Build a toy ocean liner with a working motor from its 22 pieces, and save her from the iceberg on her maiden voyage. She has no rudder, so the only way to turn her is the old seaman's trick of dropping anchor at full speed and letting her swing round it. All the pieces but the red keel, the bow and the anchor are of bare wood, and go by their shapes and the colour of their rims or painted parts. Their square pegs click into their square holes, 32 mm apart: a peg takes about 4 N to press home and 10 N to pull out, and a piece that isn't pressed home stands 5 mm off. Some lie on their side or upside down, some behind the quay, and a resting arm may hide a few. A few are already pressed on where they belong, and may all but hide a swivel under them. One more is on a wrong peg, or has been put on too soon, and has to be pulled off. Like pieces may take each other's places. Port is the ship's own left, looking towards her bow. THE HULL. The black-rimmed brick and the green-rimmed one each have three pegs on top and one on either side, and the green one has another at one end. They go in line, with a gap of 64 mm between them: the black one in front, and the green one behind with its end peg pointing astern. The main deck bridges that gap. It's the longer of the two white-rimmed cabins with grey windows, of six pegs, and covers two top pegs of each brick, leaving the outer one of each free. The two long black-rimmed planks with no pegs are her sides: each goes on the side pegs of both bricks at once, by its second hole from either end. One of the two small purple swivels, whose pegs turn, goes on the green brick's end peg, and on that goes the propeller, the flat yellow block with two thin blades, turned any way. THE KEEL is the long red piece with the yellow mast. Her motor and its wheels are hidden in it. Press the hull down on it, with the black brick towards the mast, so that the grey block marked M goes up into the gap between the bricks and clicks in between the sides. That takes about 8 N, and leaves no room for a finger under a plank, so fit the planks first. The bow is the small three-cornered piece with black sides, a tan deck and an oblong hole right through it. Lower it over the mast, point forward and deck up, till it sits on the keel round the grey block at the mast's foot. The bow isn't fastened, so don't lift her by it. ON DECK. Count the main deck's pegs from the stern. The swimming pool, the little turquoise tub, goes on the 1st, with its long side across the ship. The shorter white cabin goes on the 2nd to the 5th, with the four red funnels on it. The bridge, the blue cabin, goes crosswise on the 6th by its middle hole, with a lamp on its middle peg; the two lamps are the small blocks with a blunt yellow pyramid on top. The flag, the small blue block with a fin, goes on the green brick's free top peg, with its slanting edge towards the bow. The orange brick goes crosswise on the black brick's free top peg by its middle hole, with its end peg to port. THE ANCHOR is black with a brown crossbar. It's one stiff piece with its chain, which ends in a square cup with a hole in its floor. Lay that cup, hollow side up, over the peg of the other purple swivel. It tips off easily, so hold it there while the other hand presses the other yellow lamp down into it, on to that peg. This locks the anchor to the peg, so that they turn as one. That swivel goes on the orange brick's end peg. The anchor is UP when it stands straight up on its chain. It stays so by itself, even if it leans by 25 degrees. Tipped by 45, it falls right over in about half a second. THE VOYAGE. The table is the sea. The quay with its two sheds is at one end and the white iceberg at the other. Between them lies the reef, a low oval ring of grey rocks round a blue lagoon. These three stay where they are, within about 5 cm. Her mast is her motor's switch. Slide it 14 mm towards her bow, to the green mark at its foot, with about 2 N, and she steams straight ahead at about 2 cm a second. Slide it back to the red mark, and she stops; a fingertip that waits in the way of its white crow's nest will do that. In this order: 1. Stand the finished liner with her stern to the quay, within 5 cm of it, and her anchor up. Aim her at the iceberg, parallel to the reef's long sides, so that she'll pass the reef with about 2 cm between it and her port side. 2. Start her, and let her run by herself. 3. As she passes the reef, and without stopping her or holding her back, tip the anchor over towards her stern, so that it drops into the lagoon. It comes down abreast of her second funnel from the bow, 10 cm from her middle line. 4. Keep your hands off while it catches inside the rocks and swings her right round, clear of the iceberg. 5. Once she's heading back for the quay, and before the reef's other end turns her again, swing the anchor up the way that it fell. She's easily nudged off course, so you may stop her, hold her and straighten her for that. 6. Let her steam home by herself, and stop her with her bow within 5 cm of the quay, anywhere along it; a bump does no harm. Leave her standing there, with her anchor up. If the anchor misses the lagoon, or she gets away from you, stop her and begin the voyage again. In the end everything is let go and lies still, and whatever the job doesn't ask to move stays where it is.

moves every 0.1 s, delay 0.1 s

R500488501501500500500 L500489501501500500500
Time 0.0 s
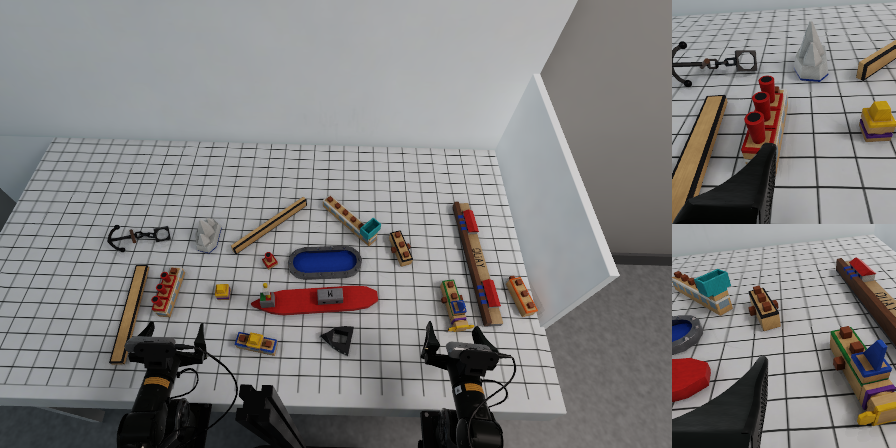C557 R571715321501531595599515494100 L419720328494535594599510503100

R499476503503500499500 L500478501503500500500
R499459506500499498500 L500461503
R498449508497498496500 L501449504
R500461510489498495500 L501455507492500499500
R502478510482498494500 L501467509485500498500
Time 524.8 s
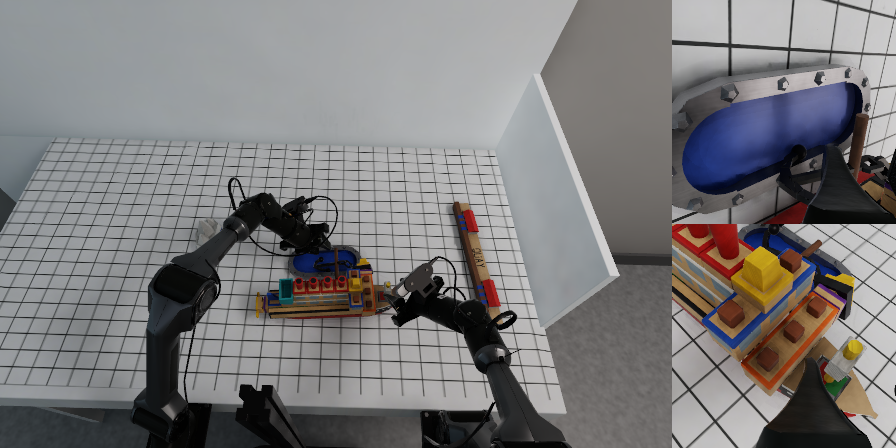C557 R541714343449566555574501567049 L501731380559581503580441504032

R499504503502500501500 L508498504499499497500
R500504504 L509499504499499497500
R500502503 L508496503500500497500
R499501502 L507494503500500497500
L505492502501500497500
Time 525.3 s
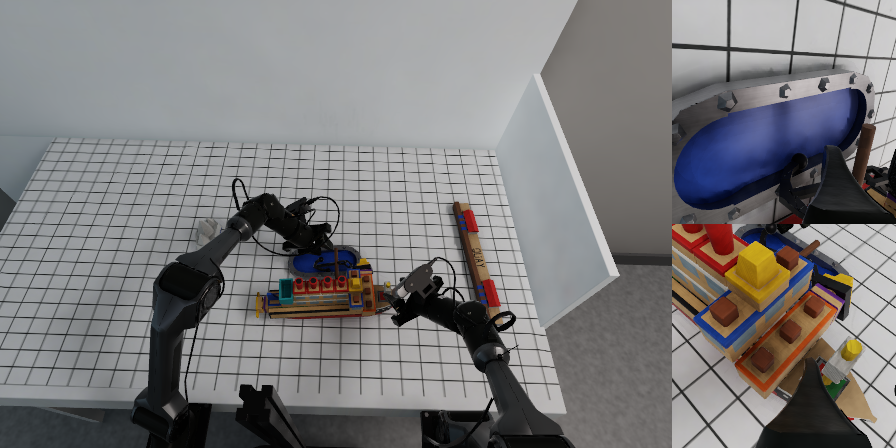C557 R541715344449565557574499567049 L503733381560580502580440506032

L504491502501500497500
L504491501
L504492501
L503492501
L503492501
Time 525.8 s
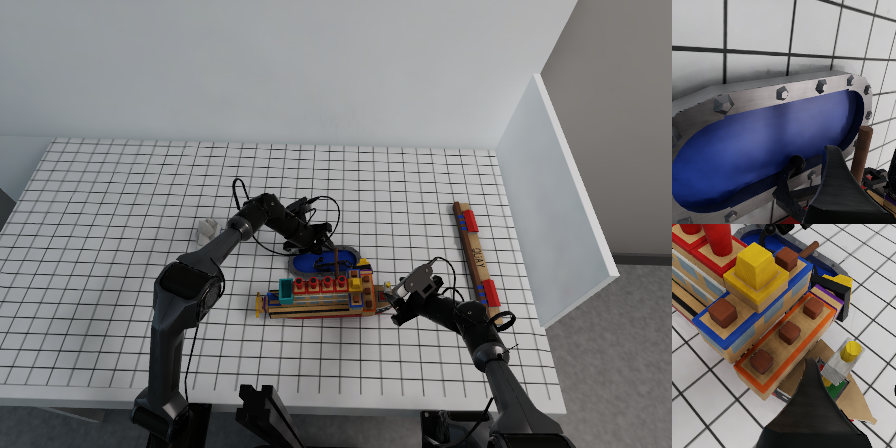C557 R541715344449565557574500567049 L503733381560580502580440506032

L503492501
L503492501
L503492501
L503493501
L502494501
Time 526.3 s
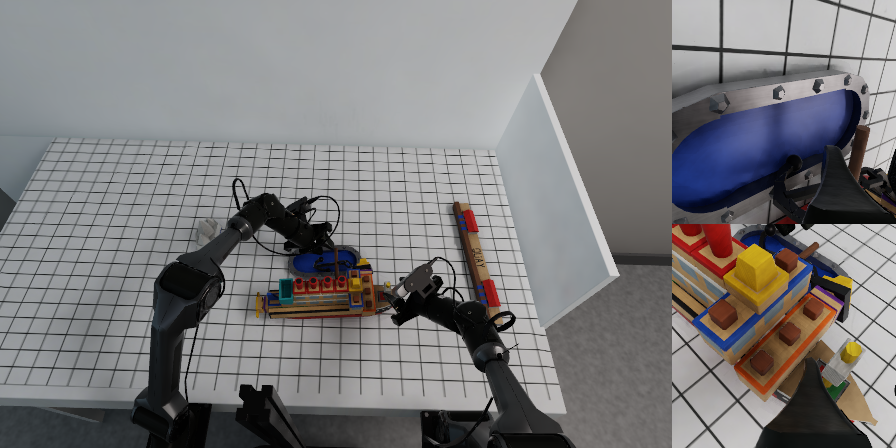C557 R541715344449564557574500567049 L504732381561579502579439507032

L501495501
L501495501
L501495501
L500496501
L500496501
L500496501
L500496500
L500497500
L500497500
L500497500
L500497500
L500497500
L500497500
L500497500
L500498500
hold
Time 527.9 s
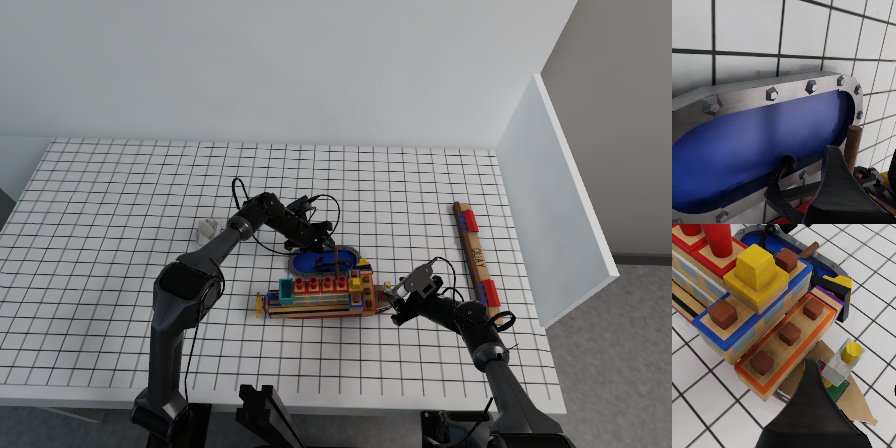C557 R541715344449564557574500567049 L504731381562579503578438506032

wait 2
R496504503 L505504501
R492509507501499500500 L510509501
R490511510 L513514501
R491511511 L513518501
R492509511 L512518501
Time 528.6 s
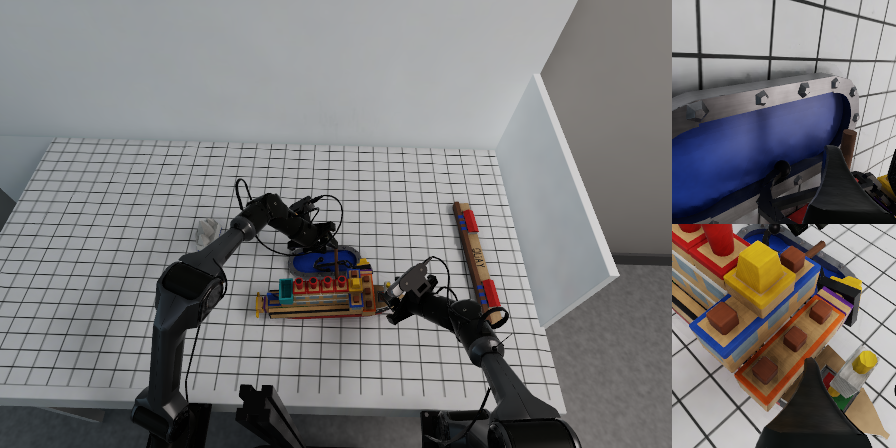C557 R538719347448564556574500568049 L507733381562578503578438505032

R493508510 L511517502
R495505506 L507512502
R497501504 L504508501
R499499502501500501495 L502506501500500500495
R500498502500500500495 L502505501500500500495
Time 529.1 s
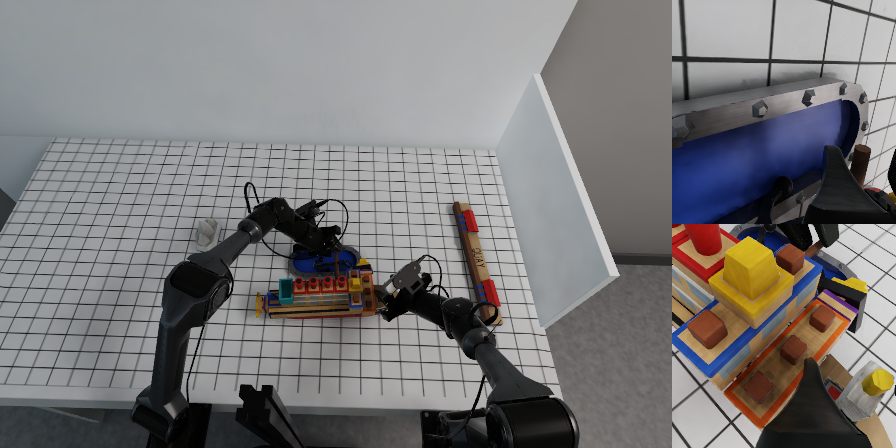C557 R537721349449564557574500567047 L509736381562578503578438505030

R500498501500500500495 L501505501500500500495
R499499500500500500495 L501506501499499501495
R499498501501500501495 L501506501499499501495
R499498501501500501495 L501506500499499501495
R500498501500500500495 L500506500499500501495
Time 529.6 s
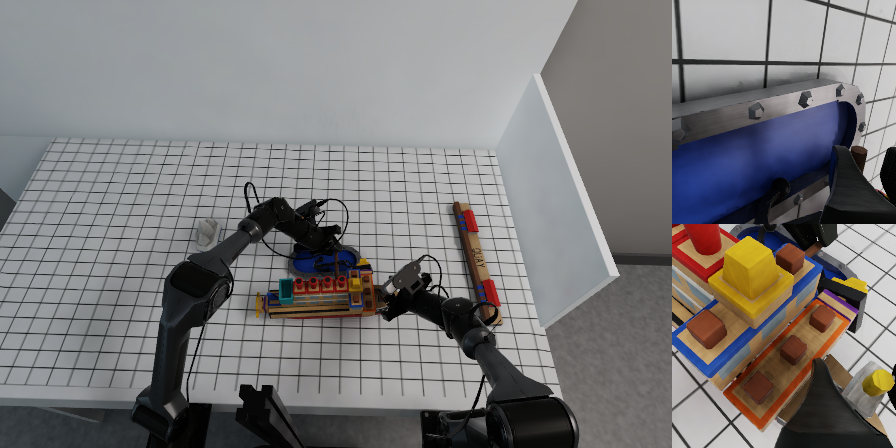C557 R537721349449564557574500567038 L509736382562578503578437505021

R500499500500500500495 L500506500499500501495
R500499500500500500495 L500506500499499501495
R499498501500500500495 L500507499499500501495
R499498501500500500495 L500507499499500501495
R500498501500500500495 L500506500499500501495
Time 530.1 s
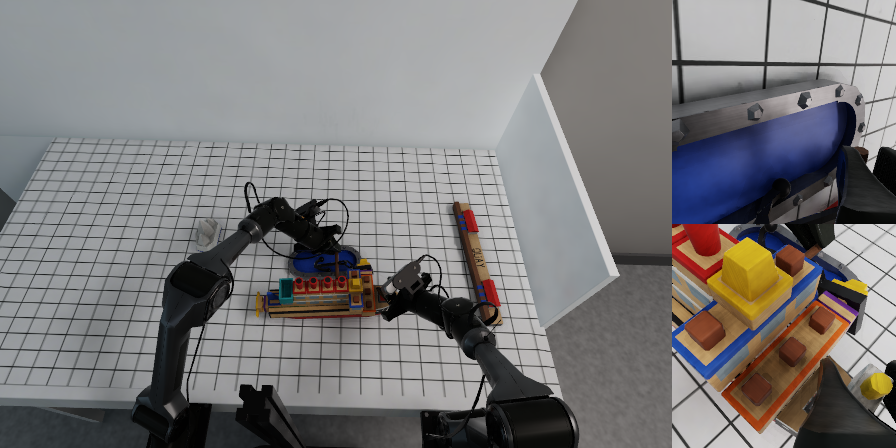C557 R537721349449564557574500567029 L510736382562578503578437505012

R500498501501500500495 L500506499499500501495
R500498501501500500495 L500506499499500501495
R500498501501500500495 L500505499499500501495
R500498501500500500495 L500505500499499501495
R500498501500500500495 L500505499499500501509
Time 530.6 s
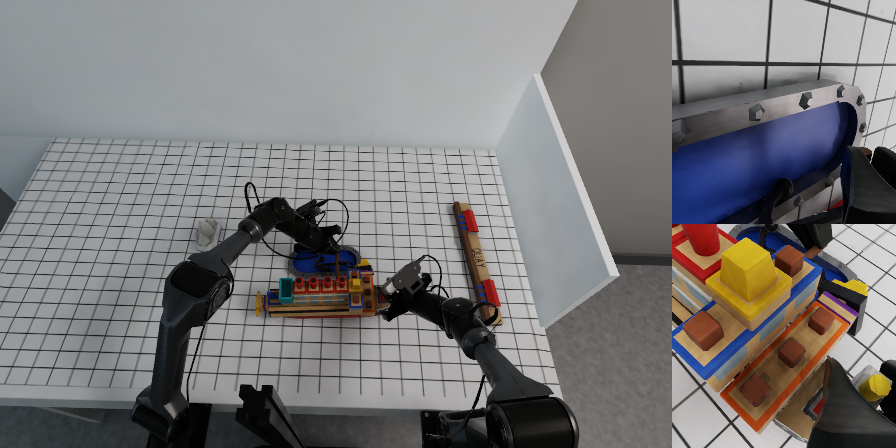C557 R537721349449564557574500567025 L510736382562578503578438505009

R500498501501500500495 L500505499
R500498501501500500509 L500505500
R499498501 L500506499
R500498501 L499499499500499498500
R500498501 L498493499500500496500
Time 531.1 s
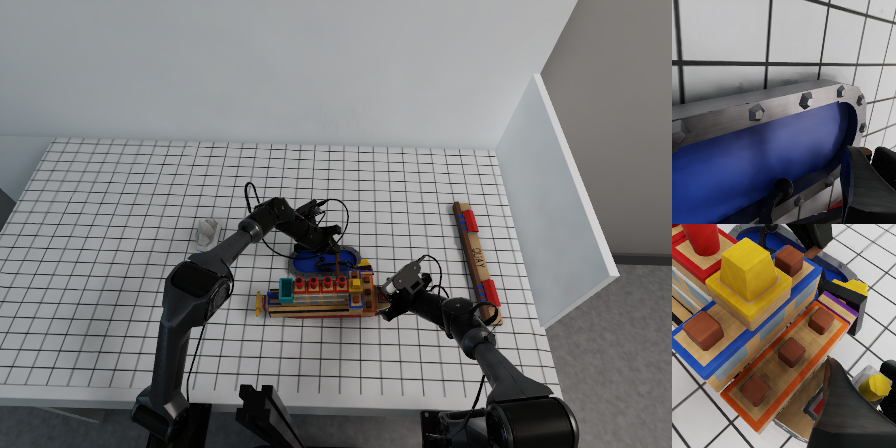C557 R537721349449564557574500567025 L510736382563578503578437505010

R500498501 L498487499500500494500
R500498501 L499482499500500492500
R500498501 L501477499500499491514
R500498501 L503474499500499491511
R500498501 L506474498499500491505
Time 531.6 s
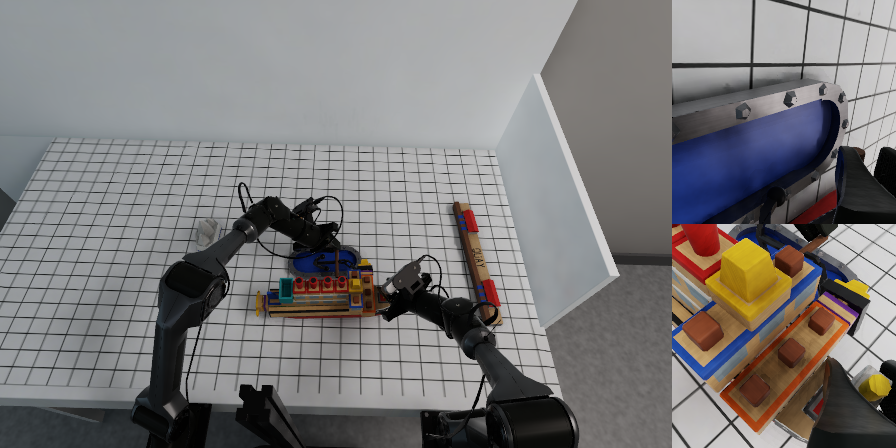C557 R537721349449564557574500567025 L510730383570571506571430504021

R500498501 L507479497499501493500
R500498501 L508482497498501493500
R500498501 L509481498499501493500
R500498501 L510481498500501492500
R500498501 L510482498500501492500
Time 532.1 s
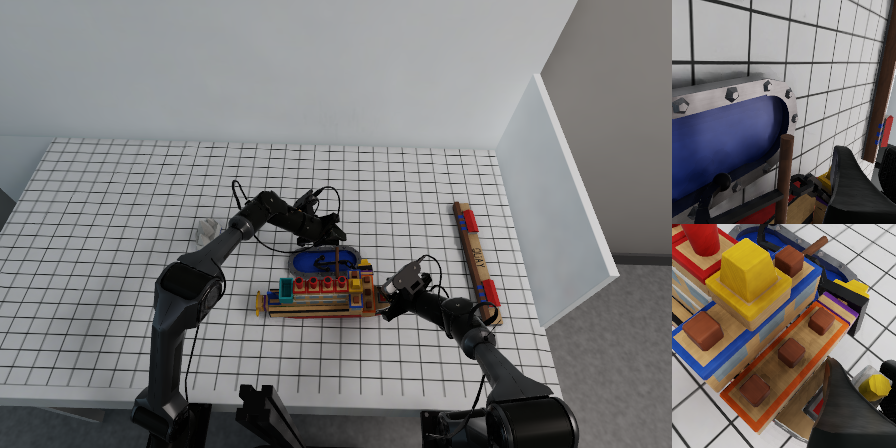C557 R537721349449564557574500567025 L514722383577564506564423505021

L512483498500501492500
R500498501 L514485498500501492500
R500498501 L516486498500502492500
L518488498500502492500
L519491498500502492500
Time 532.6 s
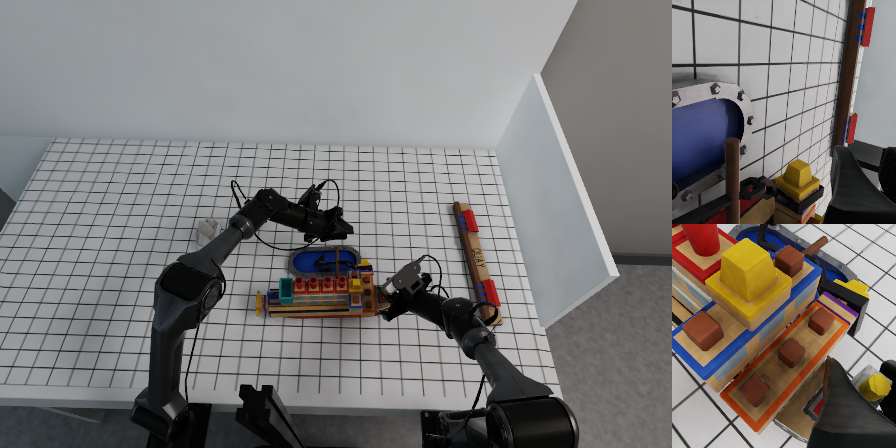C557 R537721349449564557574500567025 L519714384583555507555416504021

L519496497499502492500
L518499498499501493500
L517500499499501494500
L515502500499501495500
L513503501499501496500
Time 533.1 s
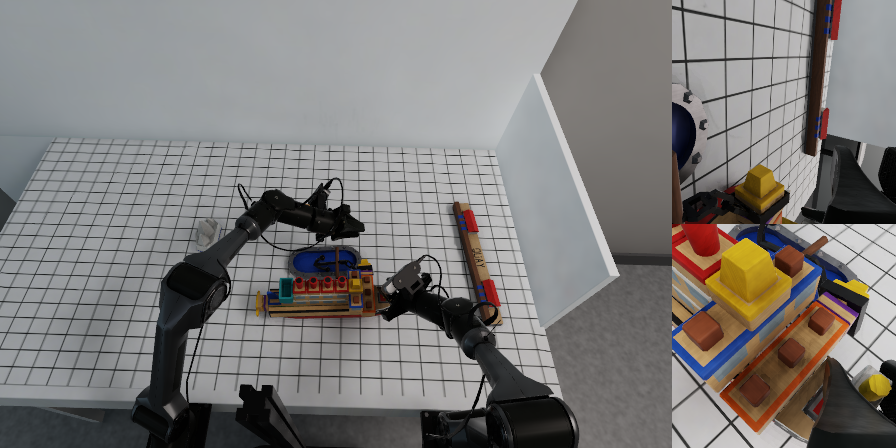C557 R537721349449564557574500567025 L525711382589546505546411503021

L511504501499500496500
L511504501500500496500
L508504500
L505505500
L502506500499500500512
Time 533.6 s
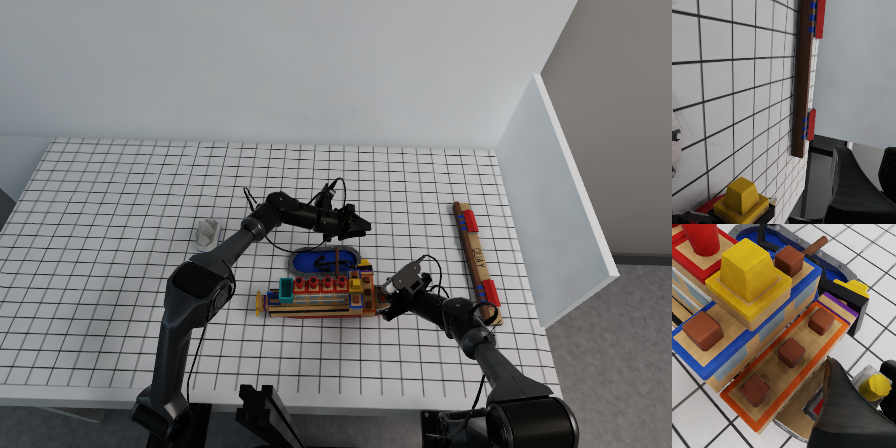C557 R537721349449564557574500567025 L529710383591541505541409503021

L501507500499500501512
L501507500499500501506
L501507500
L501507500
L501507500
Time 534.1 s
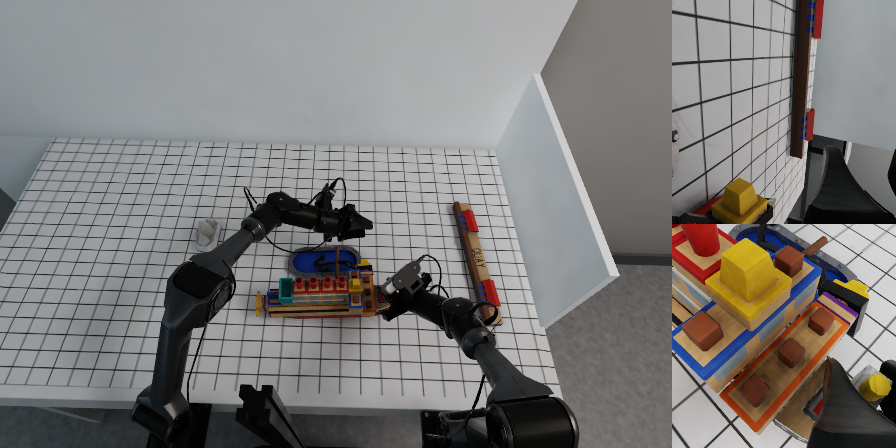C557 R537721349449564557574500567025 L529710383591541505541409503032

L494503499
L487498499
L486497499
L484494499
L483493498
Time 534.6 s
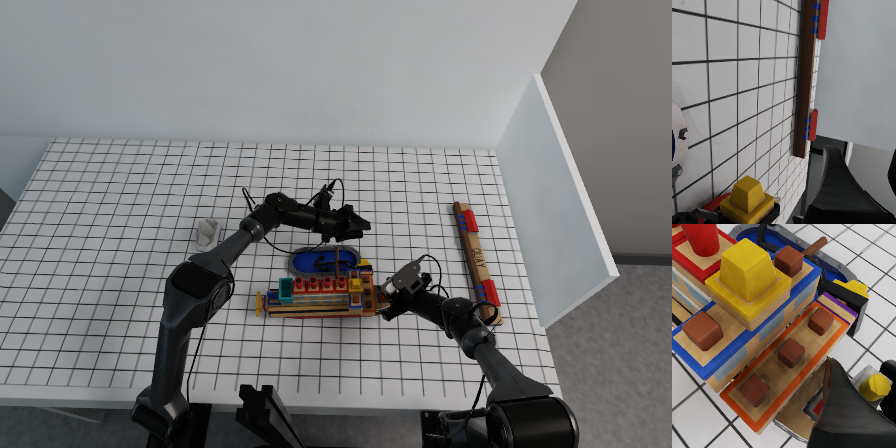C557 R537721349449564557574499567025 L527711383590542506542409504032

L484493496
L486494495
L489495495
L489495494
L489495494
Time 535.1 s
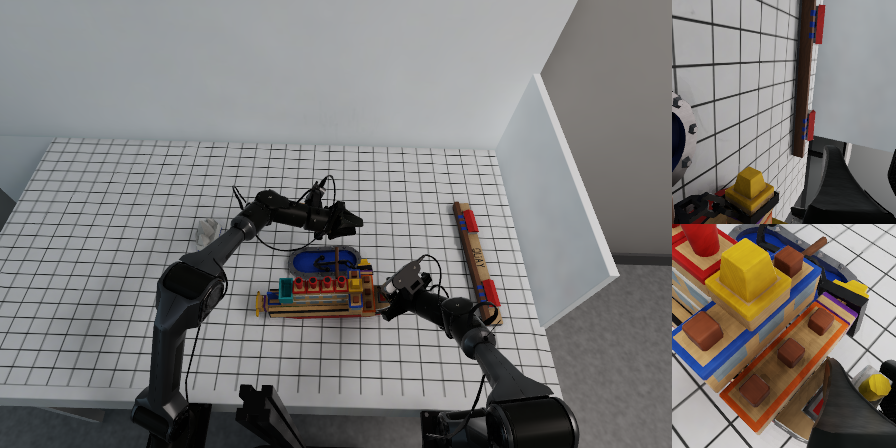C557 R537721349449564557574499567025 L522708384591542507542409504032

L488495494
L490497495
L493499495
L495500495
L496499495
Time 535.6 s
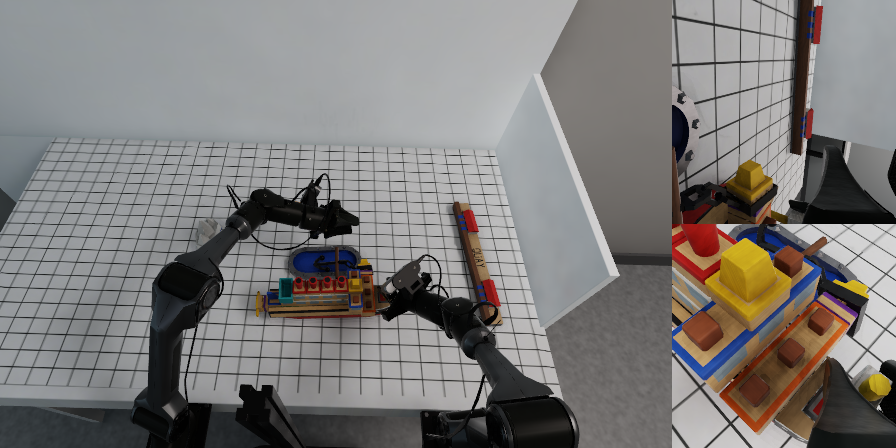C557 R537721349449564557574499567025 L520707383591542507541409504032

L496499495
L496499495
L496499495
L496499495
L496499495
L496499495
L496499495
L496500496
L498501498
L499501499
hold
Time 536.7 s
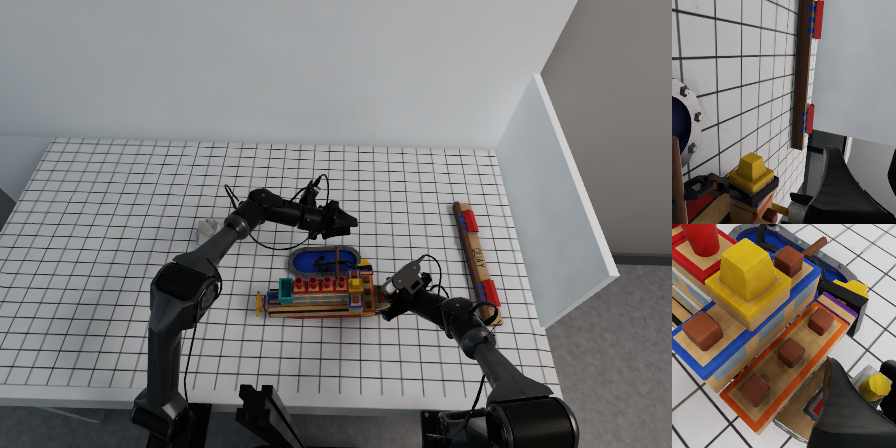C557 R537721349449564557574499567025 L519707382591542505542409504032

hold
L492509499499500504500
L484518498499500507500
L476527497499501511500
L472532497498501513500
L471533497499501514500
L470533497499500514500
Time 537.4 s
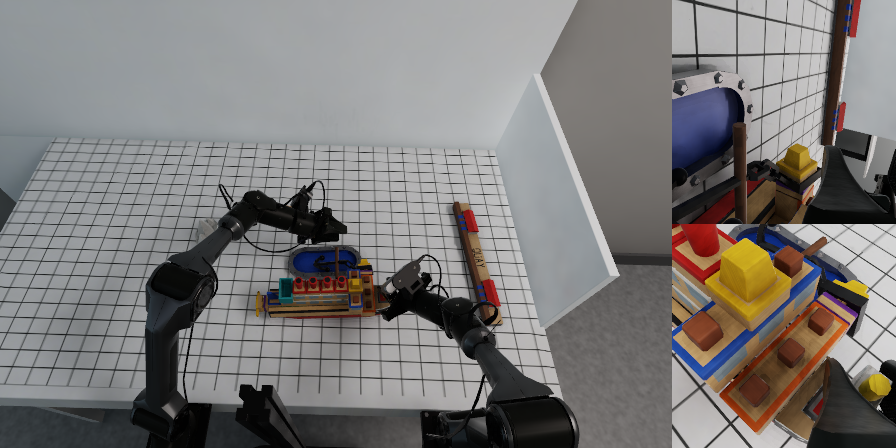C557 R537721349449564557574499567025 L510717381584554504554416503032

L480522498499500510500
L482520499499500509500
L483519500499499508500
L484519500499499507500
L494516502499499505500
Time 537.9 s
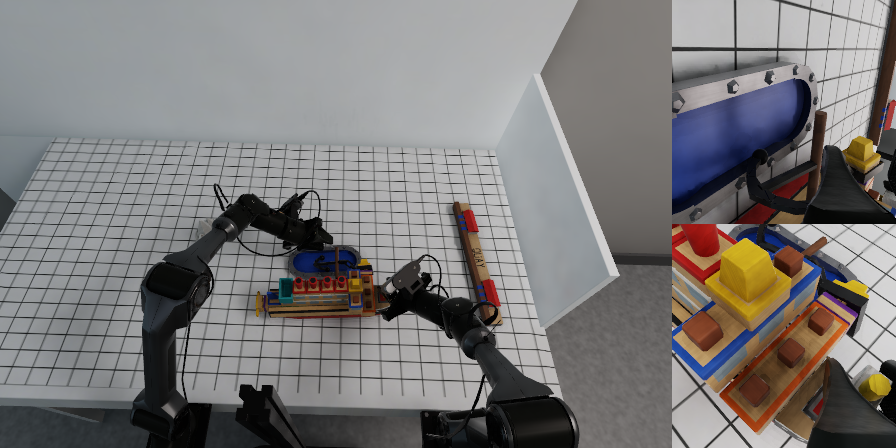C557 R537721349449564557574499567025 L502726380576565501565424503032

L503513504500498503500
L508512505
L510511505
L509509504
L509508505
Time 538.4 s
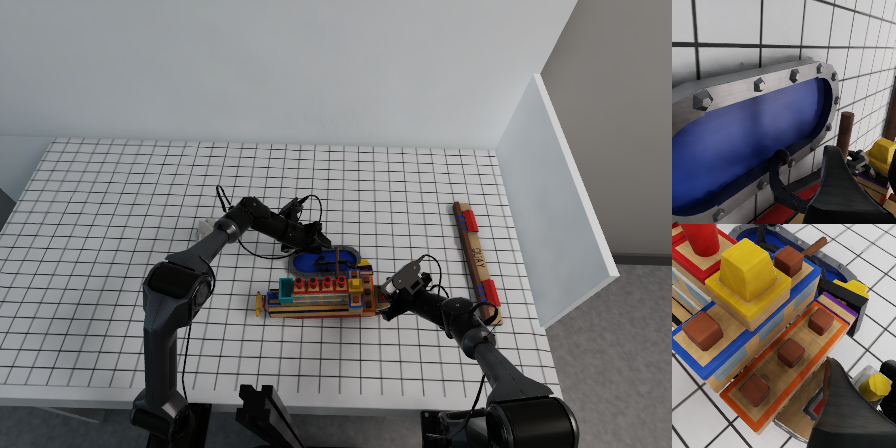C557 R537721349449564557574499567025 L503729379575567501566425503032

L509508505
L510508505
L510507506
L508505506
L506503506
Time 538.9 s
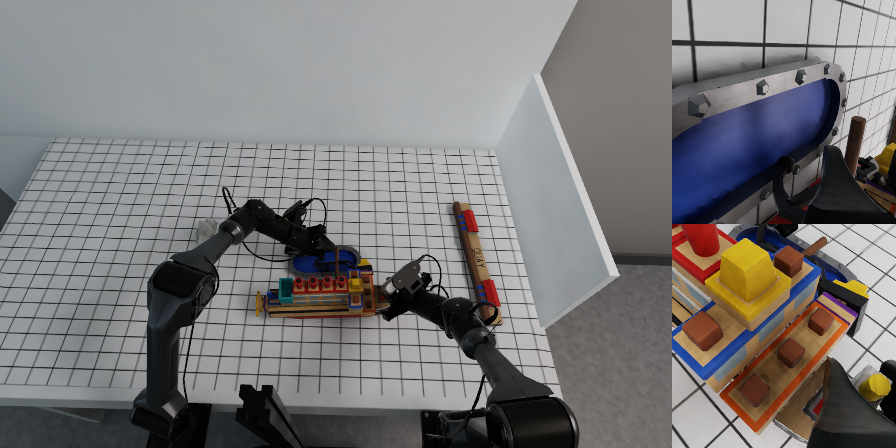C557 R537721349449564557574499567025 L505732379574567500567426503032

L505501506
L505501506
L505501506
L505501506
L505501506
L505501506
L504500504
L503500502
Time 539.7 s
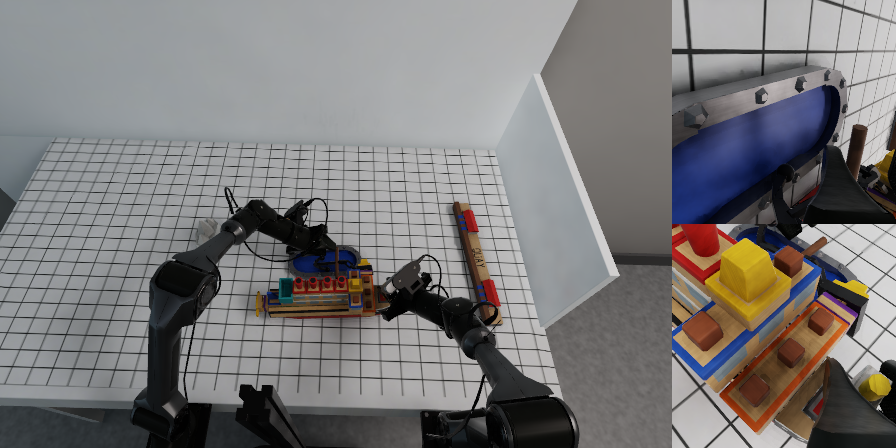C557 R537721349449564557574499567025 L506732380574567502567426504032

hold
hold
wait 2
L504503502
L507505502
L507505502
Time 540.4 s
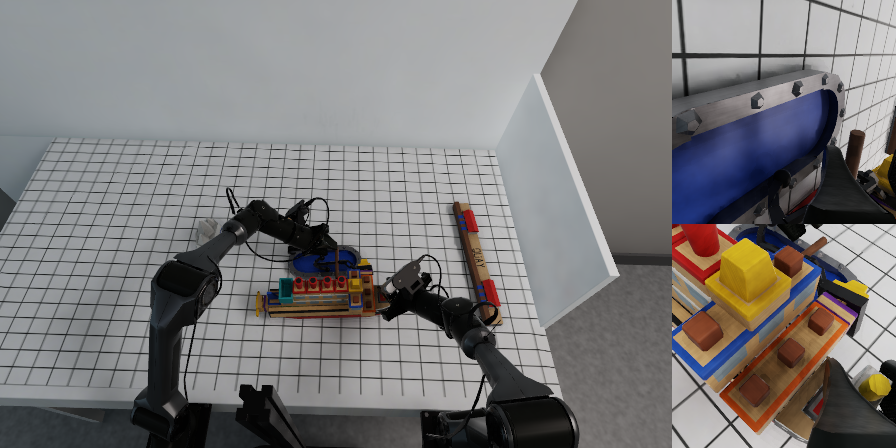C557 R537721349449564557574499567025 L507733381574567502567426504032

L507505502
L507504502
L506504502
L506504501
L506505501
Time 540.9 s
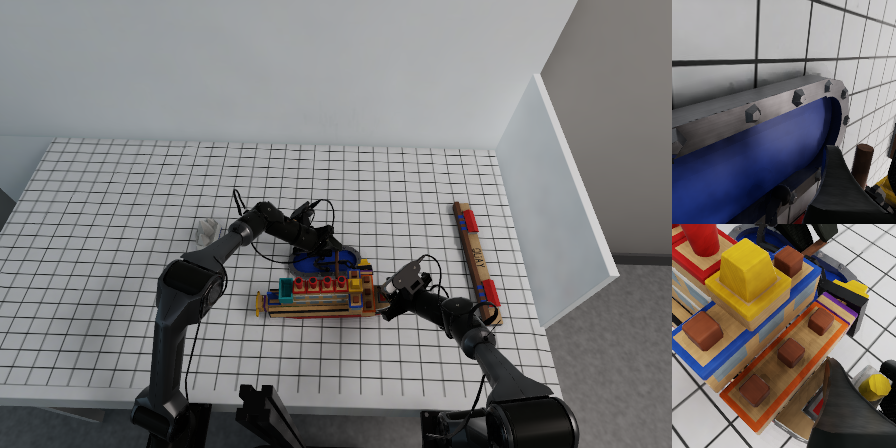C557 R537721349449564557574499567025 L510735381574567502567426504032

L505503501
L503501501
hold
L500499501500500499495
L500500501500500499495
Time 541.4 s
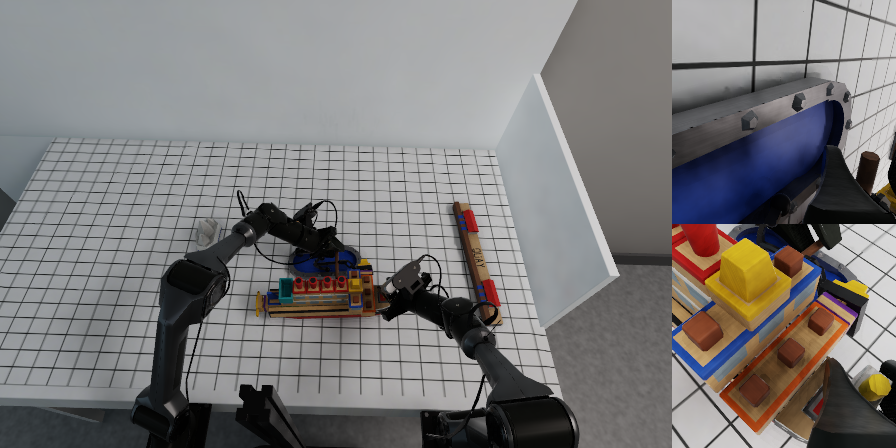C557 R537721349449564557574499567025 L511736381574567502567426504030

L500500501500500499495
L499500501501501500495
L499500500501501500495
L499499500501501500495
L499500500501501500495
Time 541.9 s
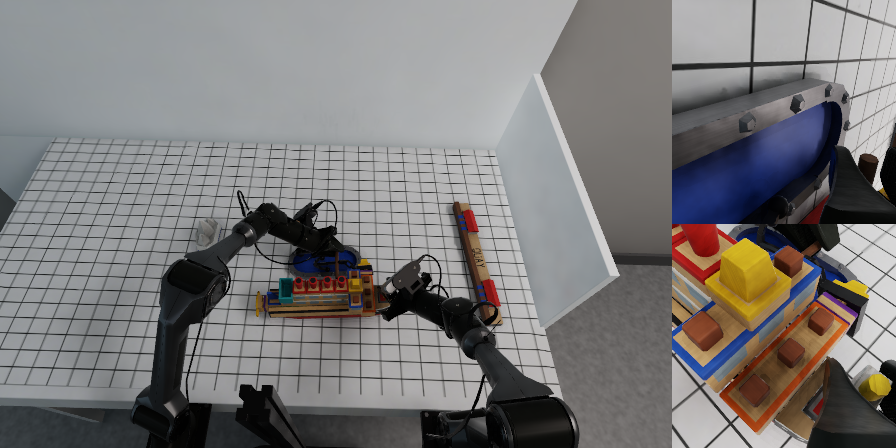C557 R537721349449564557574499567025 L511736381575566502566425505021

L499500500501501500495
L499500500501501500495
L499500500501501500495
L499500500501500500495
L499500500500500500495
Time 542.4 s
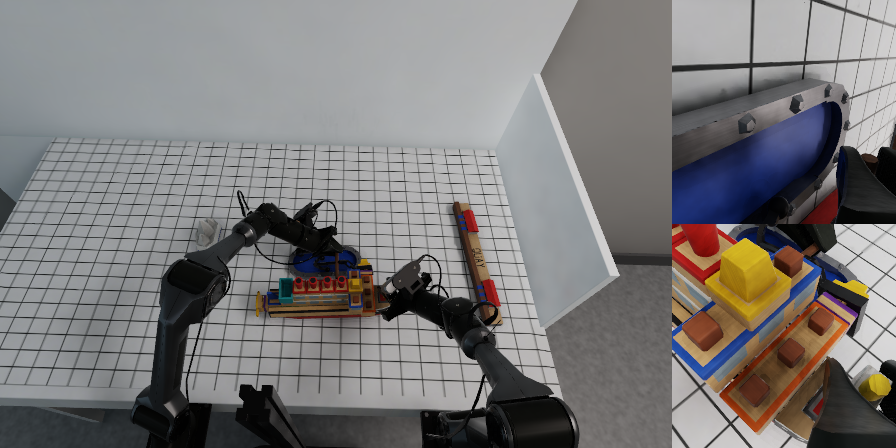C557 R537721349449564557574499567025 L511736381575566502566425504012

L499500500500500500495
L498500500500500500495
L498500500500500500495
L499500500500500500495
L499500500500500500509
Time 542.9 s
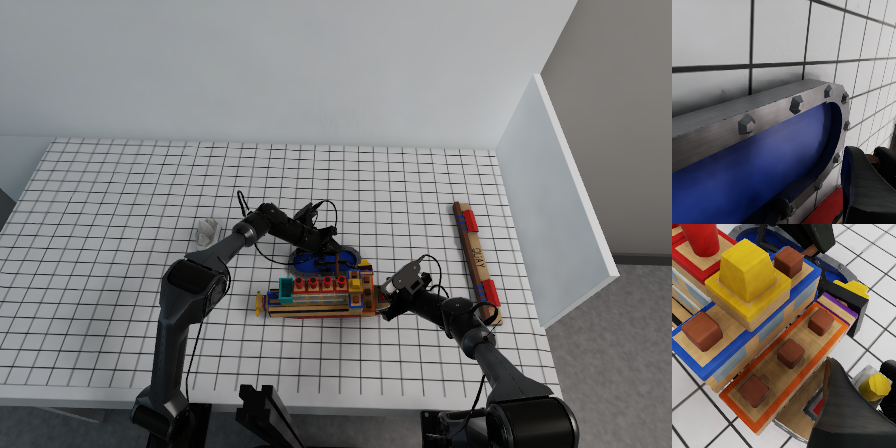C557 R537721349449564557574499567025 L511736381575566502566425504009

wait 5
L498496500
L498492500500500499500
L498487500500500498500
L499483500500500497500
L500477499501500496500
L502471499501500495500
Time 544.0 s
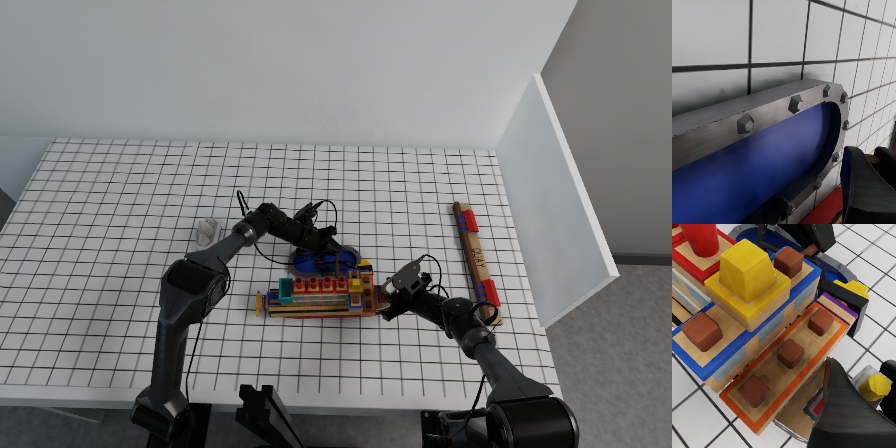C557 R537721349449564557574499567025 L511735381575566502566425503009

L504468500500500494500
L507467500500500493500
L510465500500500493500
L512462501500499492500
L515461501500498492500
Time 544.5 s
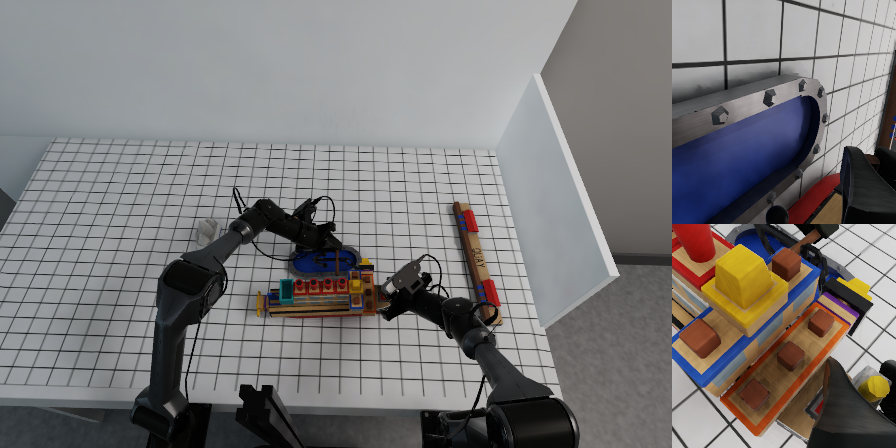C557 R537721349449564558574499567025 L512730381577563501563423502010

L518461501500498492500
R499502499 L521462501500499492509
R499502498 L523462501500499491500
R498502498 L526465500500499491500
R498502498 L525472497500500492500
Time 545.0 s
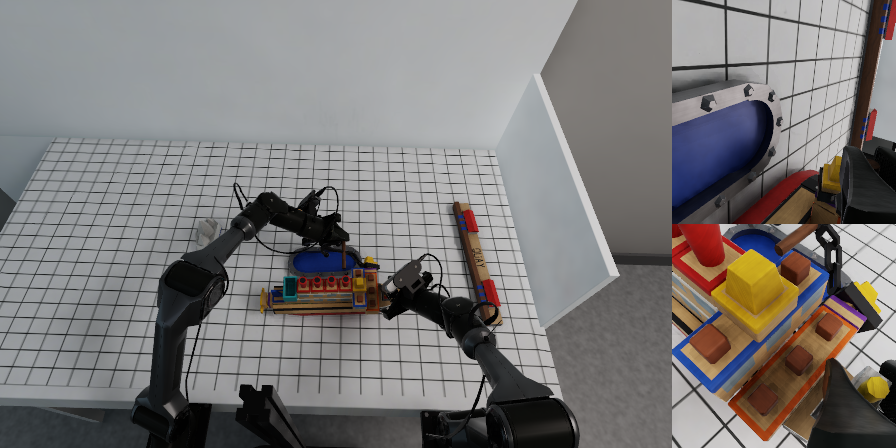C557 R538721350450564558575498566025 L518720383582557504557418504010

R498502498 L523481497500501494500
R498502498 L523485497500501494500
R498502498 L523488497499500495500
R498502498 L521491497499500496500
R498502498 L519494497499500496500
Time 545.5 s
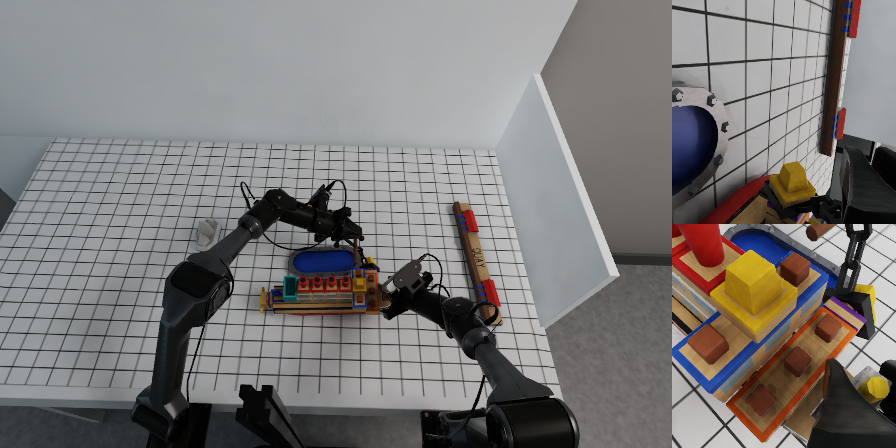C557 R538721350450564558575498566025 L525715383586552503552414503010

R498501498 L517496498499501497500
R498501498 L512498498
R498501498 L508499498
R498501498 L504498498500500499523
R498501498 L503498498500500499523
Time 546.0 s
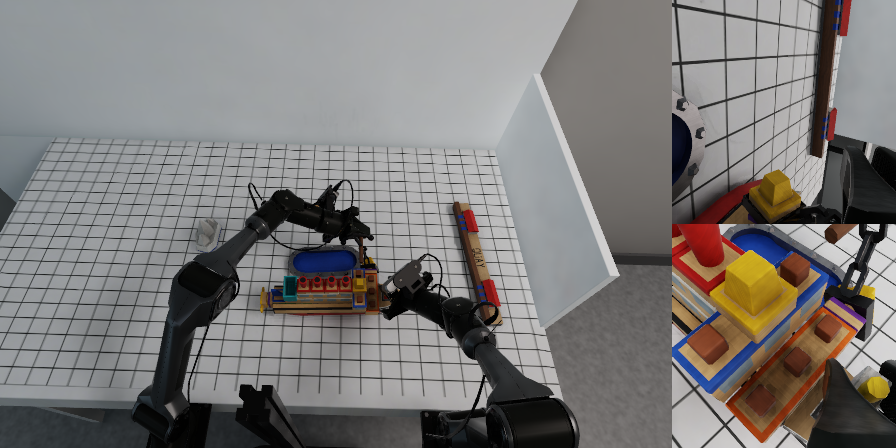C557 R538721350450564558575498566025 L529714383587550503550413503020

R498501498 L503498498500500499512
R498501498 L502499498
R498501498 L502500498
R498501498 L502500498
R498501498 L494496498
R498501498 L488493497
R498501498 L488493497
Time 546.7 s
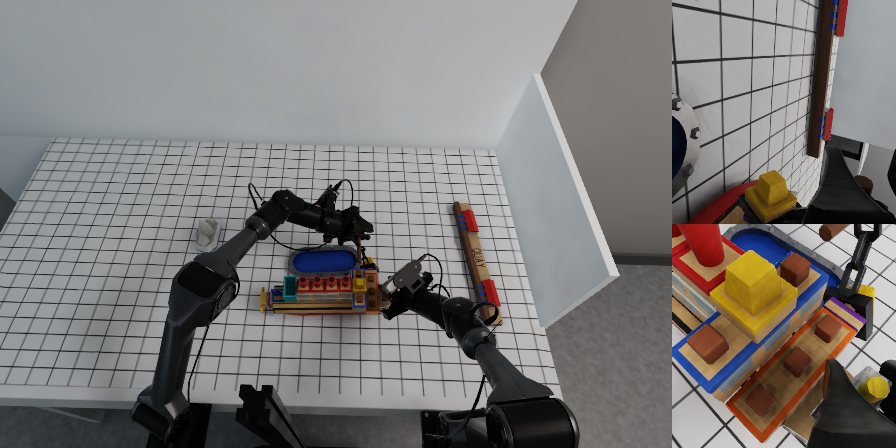C557 R538721350450564558575498566025 L529714382587549503549413504032

R498501498 L486491498
R499501499 L486491497
L487491496
L488492495
L490493495
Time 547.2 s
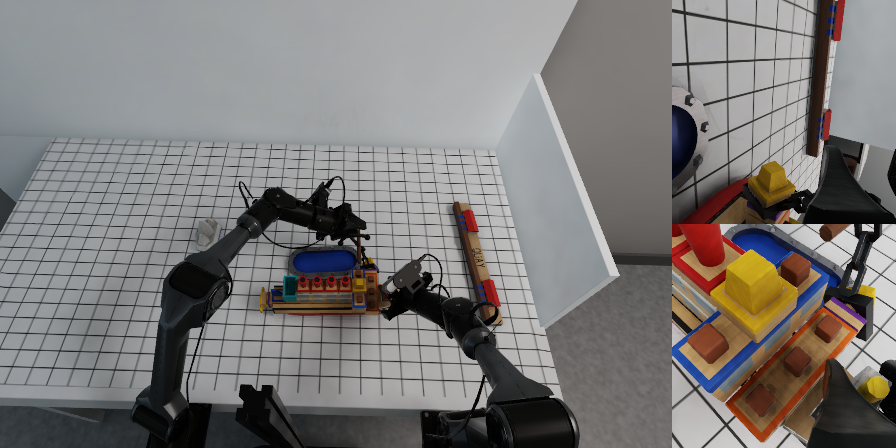C557 R537721350450564558575499566025 L524711383587549505549413504032

L491494494
L491494494
L491493494
L493495495
L495496495
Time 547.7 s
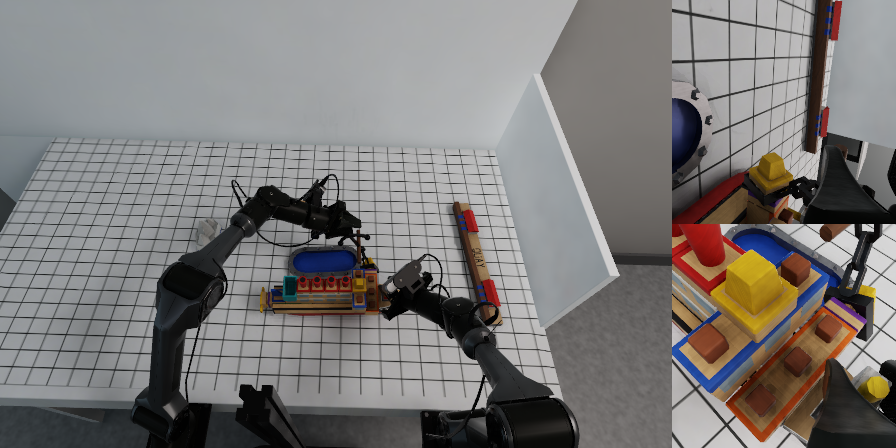C557 R537721350450564558575499566025 L521709383587549505548413504032

L497498495
L498498495
L498498495
L498498495
L498498495
L498498495
L498498495
L498498496
L498499498
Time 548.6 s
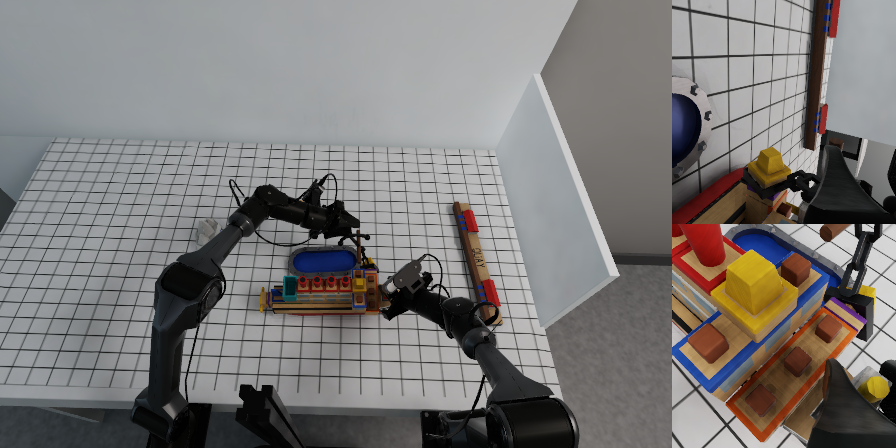C557 R537721350450564558575499566025 L521708382587548504548412504032

hold
hold
hold
hold
L499503499501501501469
L499505498502501500469
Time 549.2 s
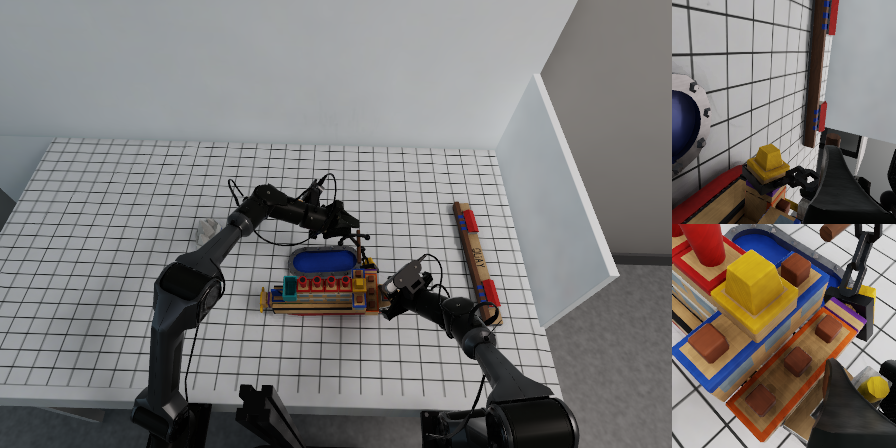C557 R537721350450564558575499566025 L520708382588548503548412503018

L498506497502502500483
L498506497503502500500
L499504499503501499500
L499503499503501498500
hold
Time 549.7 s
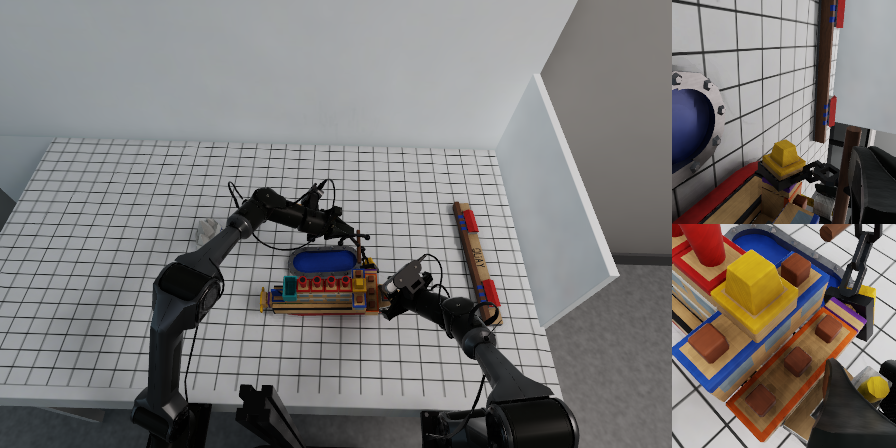C557 R537721350450564558575499566025 L519711380587549501549413498000

L501499502
L501498503
L501498502
L505500503
L508501503
L510500504
L513499505
L515498505
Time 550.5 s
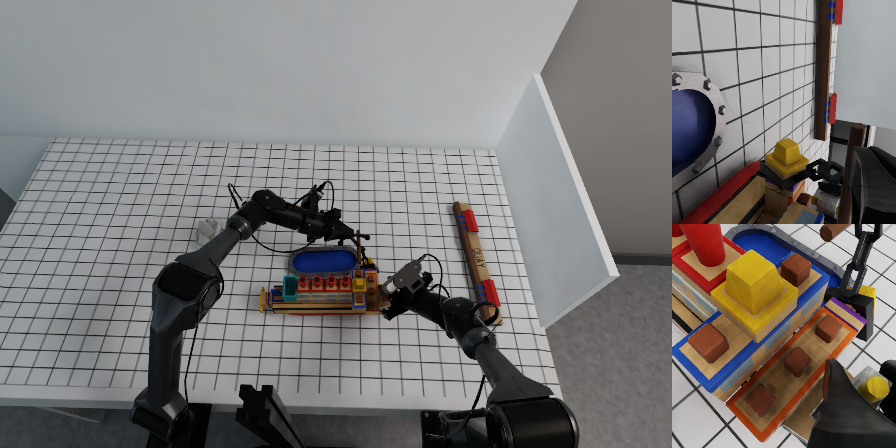C557 R537721350450564558575499566025 L520711380588548501548412497000

L516497504
L515498505
L515498505
L514500505
L513501504
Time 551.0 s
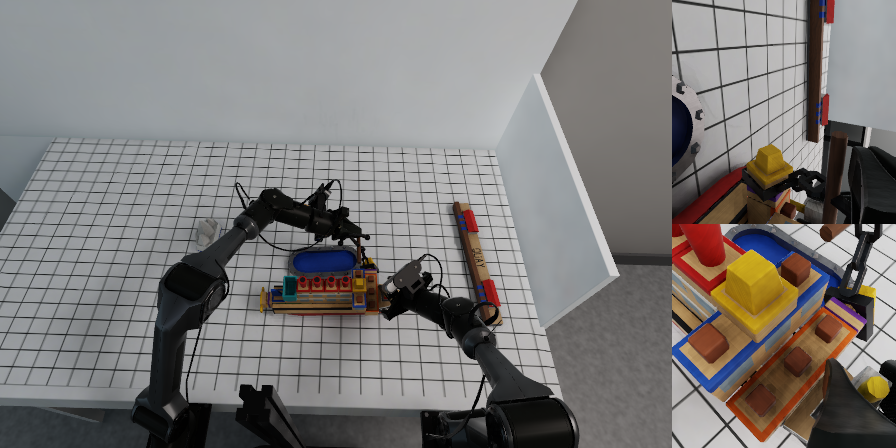C557 R537721350450564558575499566025 L525709380588547501547412497000

L513502504
L512502505
L509502505
L507503504
L505503504
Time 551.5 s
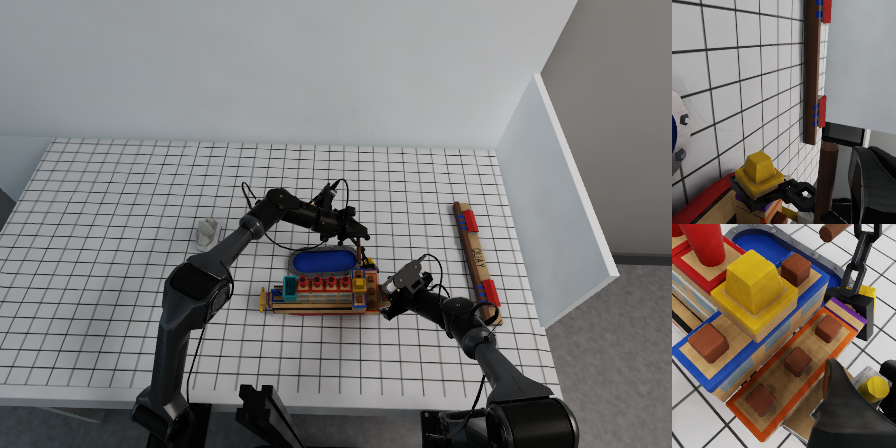C557 R537721350450564558575499566025 L527709380588547501547412498000

L504503504
L498500504
L493497503
L493497503
L491496504
L490496503
L490497501
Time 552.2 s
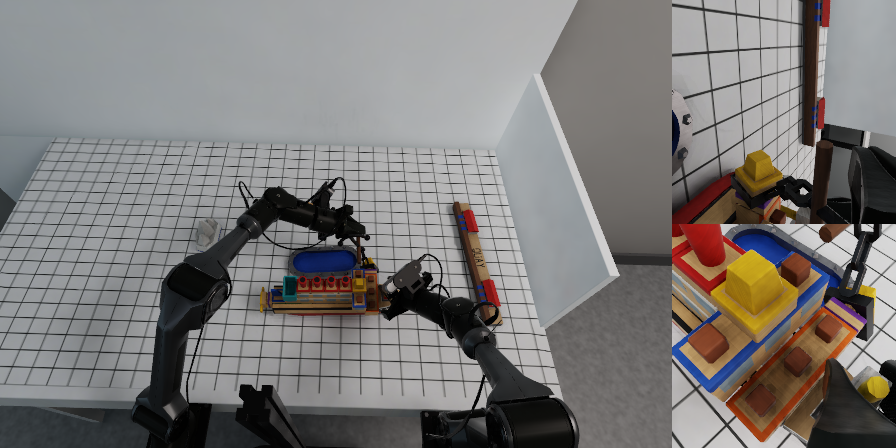C557 R537721350450564558575499566025 L525708380588547503547412498000

L491496500
L494497499
L494497499
L494498499
L495498500
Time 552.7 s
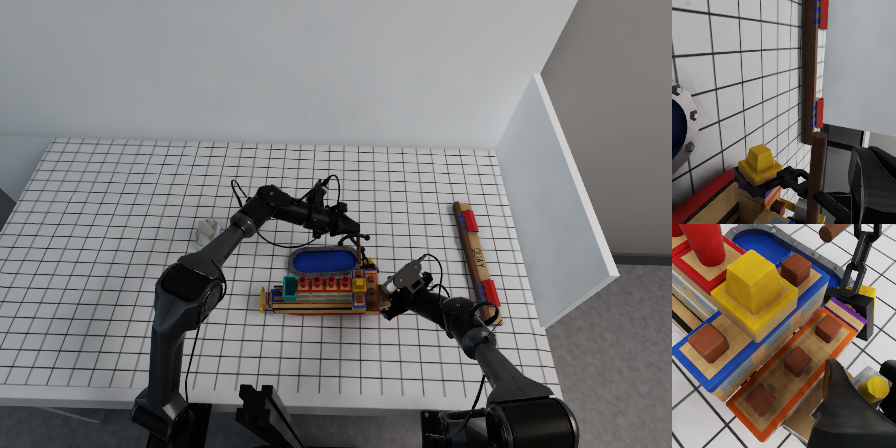C557 R537721350450564558575499566025 L522706380588547503547412498000

L497499500
hold
hold
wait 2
L497504500499500503500
L495508500499499506500
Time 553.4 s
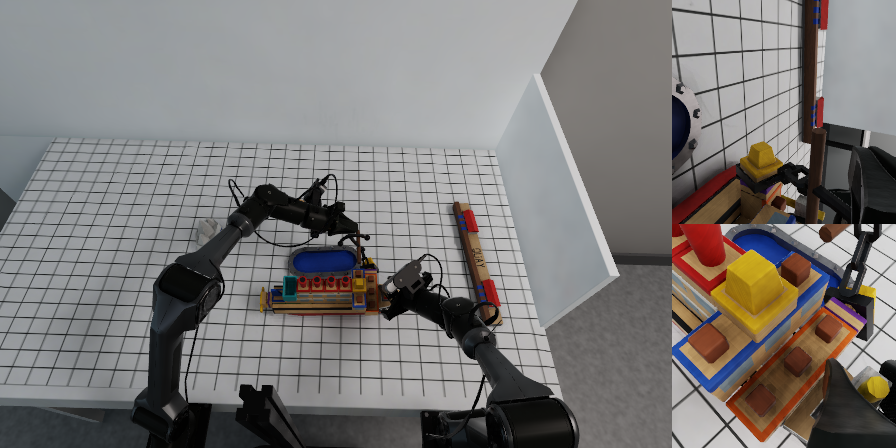C557 R537721350449564558575499566025 L521706380588548503548412498000

L493510501499499508500
L493511502500499508500
L493510503500499508500
L494509503500499507500
L498512504500499505500
